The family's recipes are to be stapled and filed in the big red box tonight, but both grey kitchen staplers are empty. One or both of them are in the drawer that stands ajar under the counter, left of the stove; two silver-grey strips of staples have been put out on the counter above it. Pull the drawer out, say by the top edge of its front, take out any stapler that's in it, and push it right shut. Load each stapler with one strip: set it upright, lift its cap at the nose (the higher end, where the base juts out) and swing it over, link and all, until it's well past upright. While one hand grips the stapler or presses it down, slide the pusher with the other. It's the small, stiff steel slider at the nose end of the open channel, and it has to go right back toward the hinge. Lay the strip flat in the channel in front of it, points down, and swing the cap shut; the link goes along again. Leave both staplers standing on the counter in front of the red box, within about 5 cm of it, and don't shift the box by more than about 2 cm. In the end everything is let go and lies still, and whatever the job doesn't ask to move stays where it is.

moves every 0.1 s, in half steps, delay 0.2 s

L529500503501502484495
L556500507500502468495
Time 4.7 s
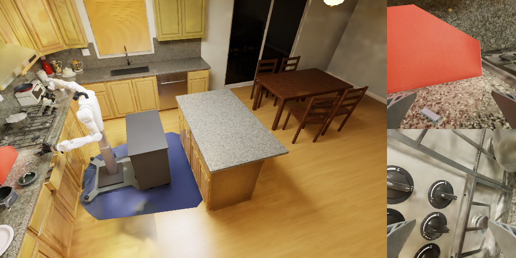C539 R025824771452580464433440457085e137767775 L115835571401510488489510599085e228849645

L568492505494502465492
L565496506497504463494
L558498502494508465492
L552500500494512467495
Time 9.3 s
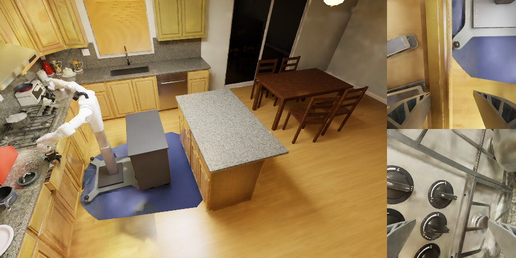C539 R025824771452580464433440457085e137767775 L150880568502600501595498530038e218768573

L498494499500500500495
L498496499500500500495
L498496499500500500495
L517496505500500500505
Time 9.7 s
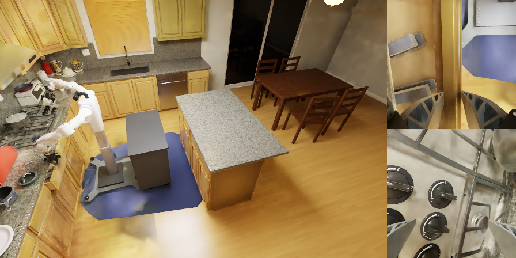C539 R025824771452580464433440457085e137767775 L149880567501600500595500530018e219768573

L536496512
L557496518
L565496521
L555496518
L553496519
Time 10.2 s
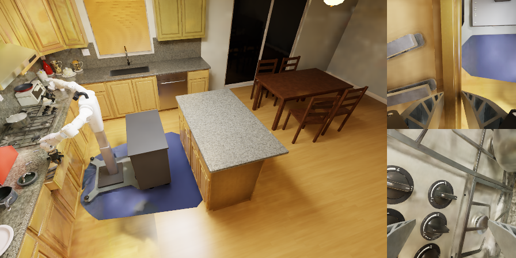C539 R025824771452580464433440457085e137767775 L157880569501600500596499529018e228771573

L559496519
L558498521
L557498520
L558498521
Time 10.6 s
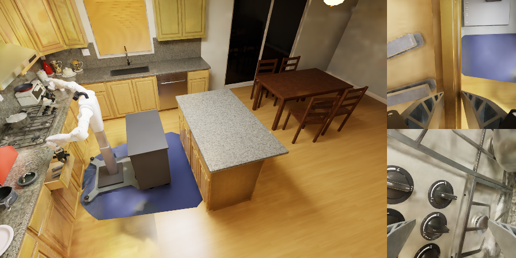C539 R025824771452580464433440457085e137767775 L172880574502600500596498529018e246784577

L560498521
L560498521
L564498523e568504545
L562498522e559484540
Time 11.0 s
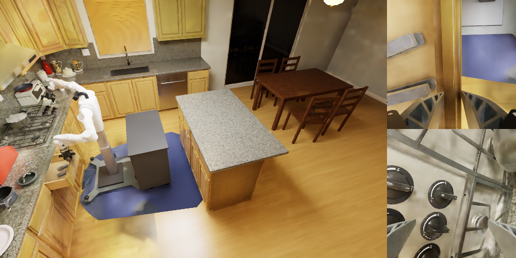C539 R025824771452580464433440457085e137767775 L183880577500600499596500529018e261794585

L555498519
L551498518
L530498512500500500527
L510498507500500500527e509488505
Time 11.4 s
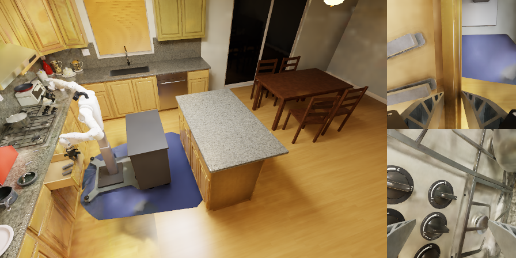C539 R025824771452580464433440457085e137767775 L193880580500600500596500529018e270794591

L499498502499500502517e501486496
hold
hold
hold
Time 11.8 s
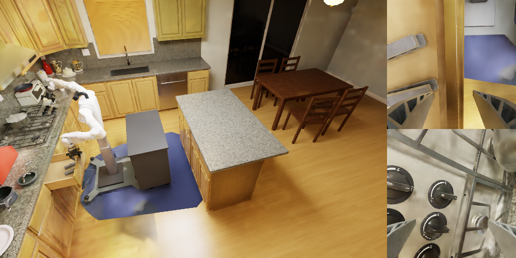C539 R025824771452580464433440457085e137767775 L196879582500600500596500529044e273793594

hold
L500458500
L500416500
L492438493
L494480494e499488496
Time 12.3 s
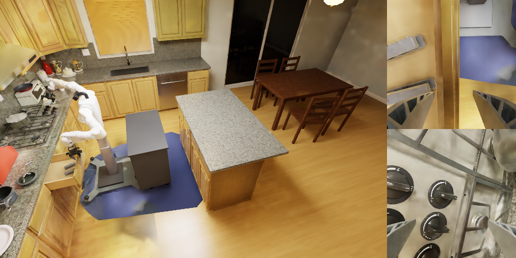C539 R025824771452580464433440457085e137767775 L197874582501600501595499530044e274793595

Le499488496
hold
hold
hold
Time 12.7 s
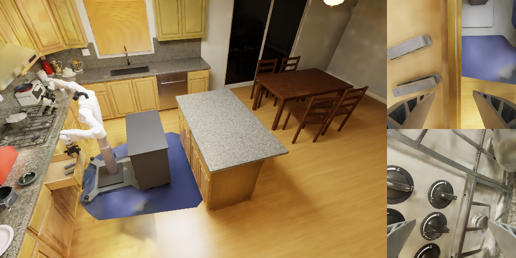C539 R025824771452580464433440457085e137767775 L196869582500600500595500530044e273791594

L477500480500516500500
L454502460499534502500
L445502449499538504500
L447502450501536504500
L449504450501536503500
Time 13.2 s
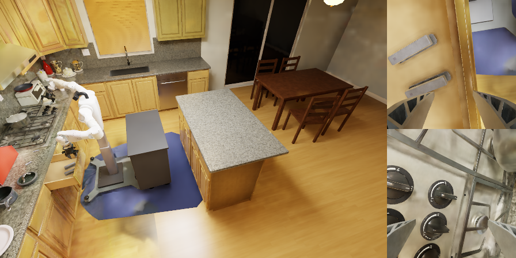C539 R025824771452580464433440457085e137767775 L189869575498600500599502510044e268789589

L448506452499536502500
L455510456501538503500
L460516462502538501500
L469524467503534499500
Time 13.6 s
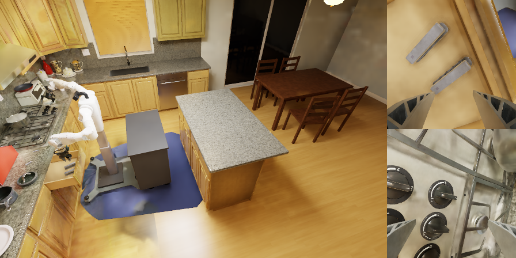C539 R025824771452580464433440457085e137767775 L179870567496600501599504485044e259786582

L475530473503536497500
L486540479504536493500
L488544484504536493500
L492548485505536491500
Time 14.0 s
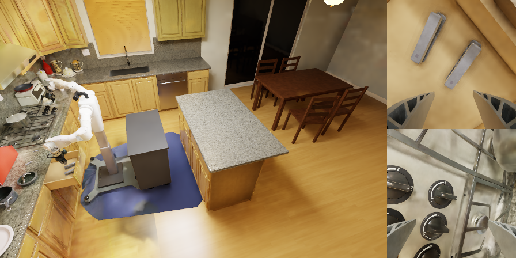C539 R025824771452580464433440457085e137767775 L172875562497600504591505458044e249782577

L495550488505536491500
L495546488503534490500
L499538489502528492500
L499530491502522494500
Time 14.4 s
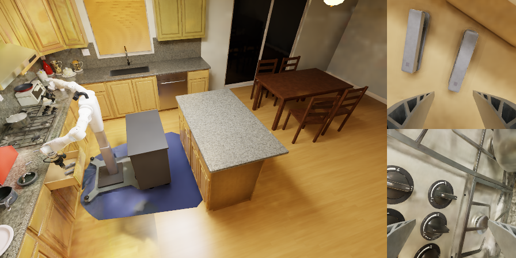C539 R025824771452580464433440457085e137767775 L169884559503600508576503435044e237778573

L502518492499512496500e463478497
L501516496499510496500e463474499
L503514490499512496500
L502514492501512496500
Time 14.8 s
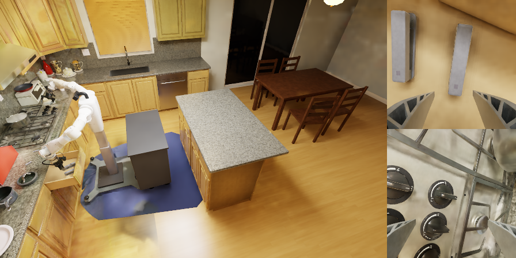C539 R025824771452580464433440457085e137767775 L168889558507599509566502425044e228776572

L502516494501510496500
L499516496499510496500e461484502
L497514495499512496500e457480503
L502508492499510497500
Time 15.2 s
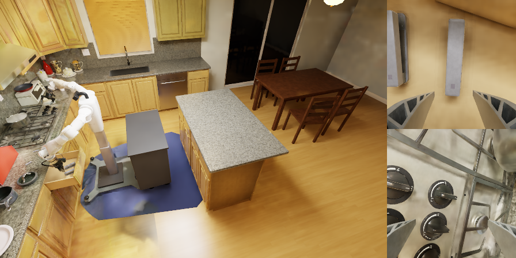C539 R025824771452580464433440457085e137767775 L168892558510599508560501420044e222774572

L504504495
L504502499e493494502
L504502499e491494501
hold
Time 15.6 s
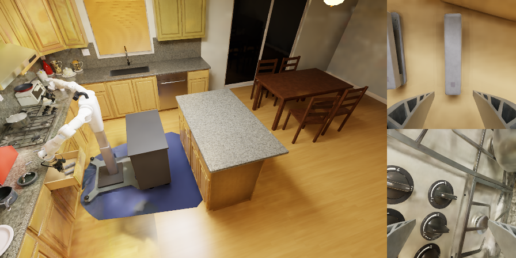C539 R025824771452580464433440457085e137767775 L167894557511599508556500417044e218772573

hold
hold
hold
hold
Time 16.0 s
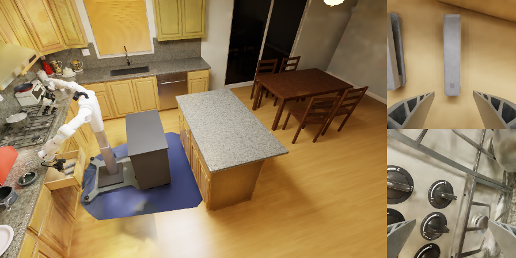C539 R025824771452580464433440457085e137767775 L167893557511599507555500417044e217771573

hold
hold
hold
L501504503
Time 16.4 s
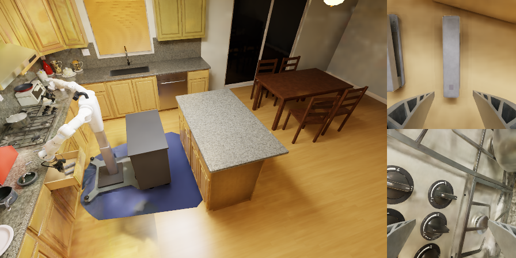C539 R025824771452580464433440457085e137767775 L168894557511599508556500417044e217771573

L506508506
L508510507
L513510506e484484503
L512512508e482482505
L513508506
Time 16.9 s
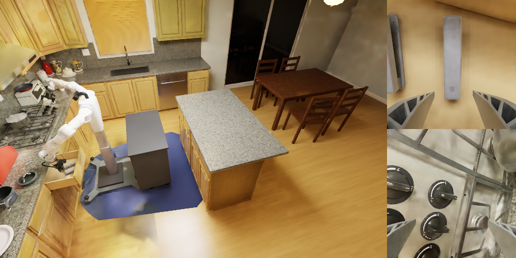C539 R025824771452580464433440457085e137767775 L168895558511599508556500417044e217771573

L510510507
L508510509
L510510507e486490504
L513512506e482488505
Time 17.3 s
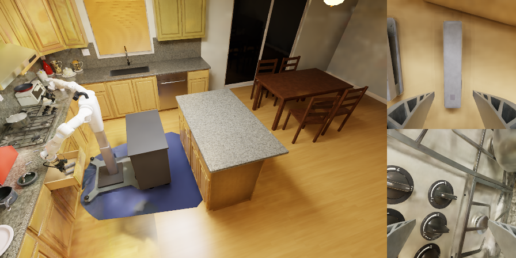C539 R025824771452580464433440457085e137767775 L170896559511599507556500417044e215769573

L513510506
L510510507
L508510509
L512512508
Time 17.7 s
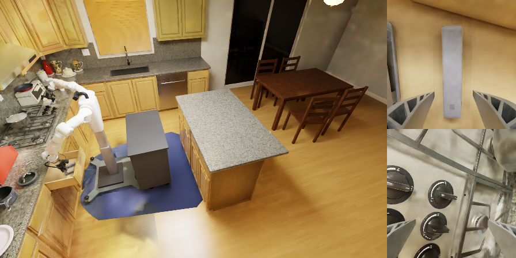C539 R025824771452580464433440457085e137767775 L171899560511599507556500417044e213767574

L514512509e486492504
L513512506e482492505
L509512505
L506512506
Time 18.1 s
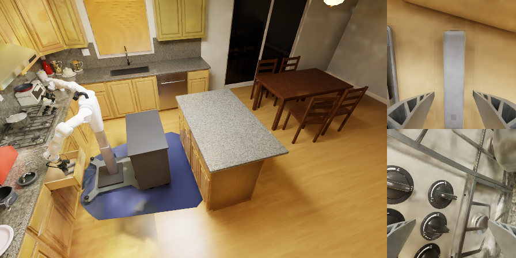C539 R025824771452580464433440457085e137767775 L173901561511599507556500417044e212767574

L506512506
L503514505
L501514503e477500505
L500514500e475500505
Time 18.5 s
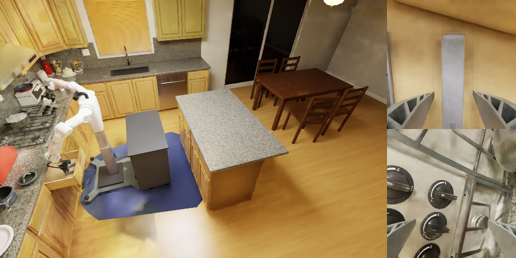C539 R025824771452580464433440457085e137767775 L174903562511599508556500417044e211767574

L505514497
L504514499
L501510503
L499508502
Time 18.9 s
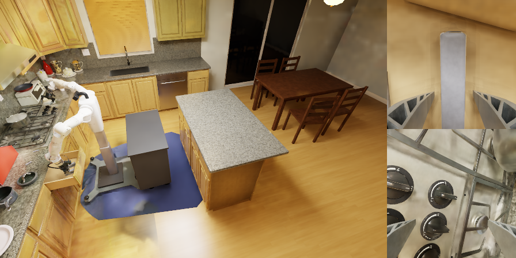C539 R025824771452580464433440457085e137767775 L174906562511599507556500417044e207768575

L499508502e482498505
L500506500e481498507
L504506499
L504506499
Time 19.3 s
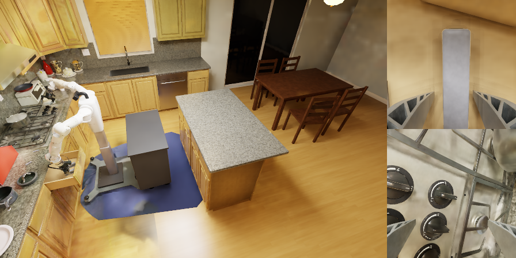C539 R025824771452580464433440457085e137767775 L173907562511599508556500417044e205768575

L502506501
L500506500
L499506502
L499506502
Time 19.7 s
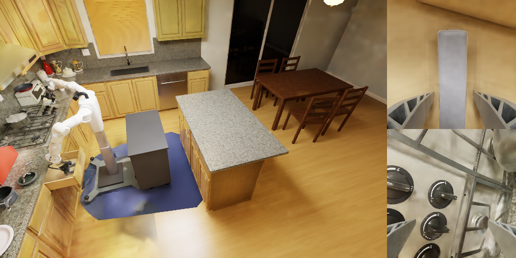C539 R025824771452580464433440457085e137767775 L174908562511599507556500417044e204768576

L500500500
L500500500
hold
hold
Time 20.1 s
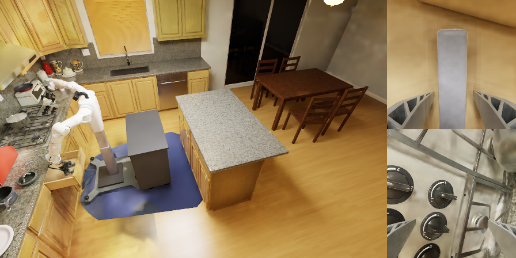C539 R025824771452580464433440457085e137767775 L173908562511599507556500417044e204768576

hold
L502498501
L502498501500500500460
L502500501500500500460
L502500501500500500471
L502500501500500500474
L502500501500500500474
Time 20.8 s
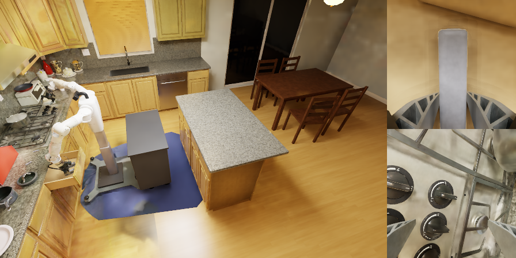C539 R025824771452580464433440457085e137767775 L173908562511599507556500417027e204768576

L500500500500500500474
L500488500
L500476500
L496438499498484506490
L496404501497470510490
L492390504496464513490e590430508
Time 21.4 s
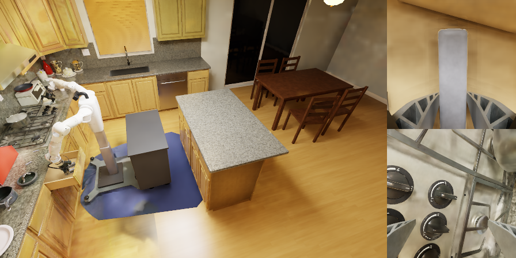C539 R025824771452580464433440457085e137767775 L174904561511599507558500418027e207765576

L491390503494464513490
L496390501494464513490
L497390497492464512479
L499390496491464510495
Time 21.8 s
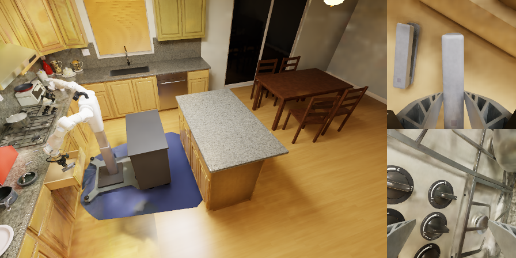C539 R025824771452580464433440457085e137767775 L173883562501600505576502436014e223751578

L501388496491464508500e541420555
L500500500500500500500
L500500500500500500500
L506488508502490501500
